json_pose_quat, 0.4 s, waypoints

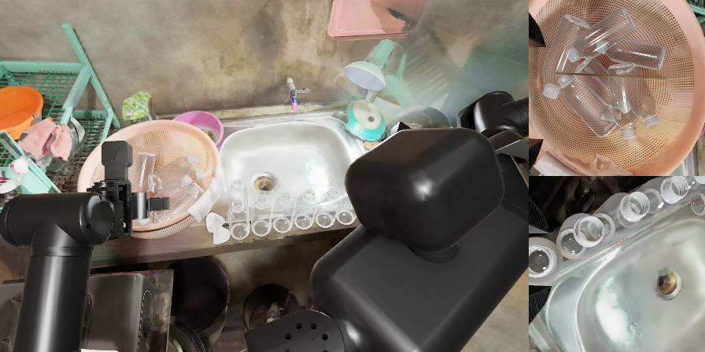R 205 -293 184, 40 24 -88, 50 -87 -1, 49. L 491 263 274, 46 -32 -83, -58 -82 -1, 80. Camera -4 316 972, 45 -38 -81, -63 -78 2
{"right": {"position": [0.205, -0.293, 0.184], "rotation": [0.065, -0.938, -0.249, -0.232], "gripper": 0.049}, "left": {"position": [0.491, 0.263, 0.274], "rotation": [0.085, 0.912, -0.290, 0.277], "gripper": 0.080}}

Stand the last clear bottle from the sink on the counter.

{"right": {"position": [0.208, -0.294, 0.206], "rotation": [0.061, -0.937, -0.251, -0.234], "gripper": 0.052}}
